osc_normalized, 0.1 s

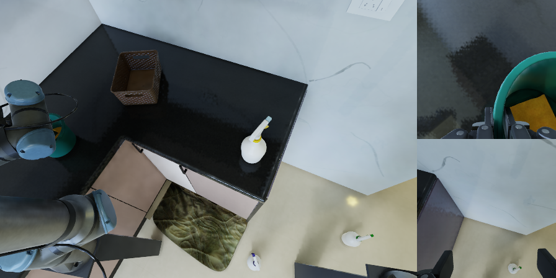R 379 -553 436, 47 -1 -88, 0 -100 1, 88. L 280 678 110, -18 48 -86, 84 53 12, 14. Camera 62 -2 771, 44 13 -89, 14 -99 -7

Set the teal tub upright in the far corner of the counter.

[0.000, 0.000, 0.000, 0.000, 0.000, 0.000, -1.00, 0.045, 0.020, 0.016, -0.002, -0.004, -0.018, 0.99]
